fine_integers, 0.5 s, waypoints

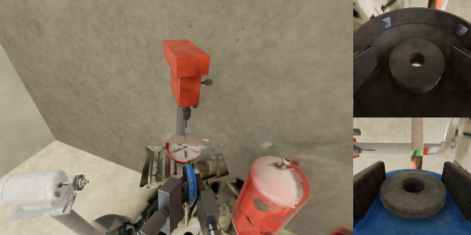R 473 -92 1053, 98 18 -1, -1 -1 -100, 61. L 459 -49 1052, 80 -50 -33, 38 1 92, 81. Base. Camera 56 -2 1692, 81 0 -59, 0 -100 0
47252,-9227,105331,-13035,10813,-10790,6076,45867,-4865,105206,15852,11170,5403,8072,0,0,0

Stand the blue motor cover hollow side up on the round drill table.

47251,-9226,105327,-13050,10808,-10798,4526,46263,-5210,105439,15758,11190,5390,4492,-1,7,0
